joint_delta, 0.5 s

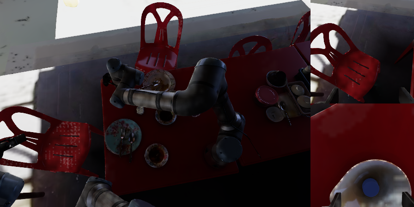R joints -48 -124 -84 -63 90 -9, 598 -29 58, 0 0 -100, 77 -64 0, 87. L joints -44 -53 -109 -85 70 41, 376 447 427, 51 2 -86, 1 -100 -3, 88. Camera 12 17 1084, 38 -18 -91, -43 -90 0

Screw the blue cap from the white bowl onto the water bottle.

R500497503499501498461
